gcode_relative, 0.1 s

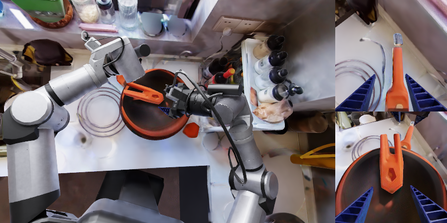R 447 52 213, -2 71 -71, 100 3 0, 74. L 512 323 158, 16 45 -88, 95 -32 1, 62. Camera 272 107 910, 19 -13 -97, 32 -93 18

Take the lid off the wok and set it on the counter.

T1 G91 G1 X-0.2 Y1.4 Z-1.0
T2 G91 G1 X0.0 Y0.0 Z0.0 A0.0 B0.0 C0.0 S62.5
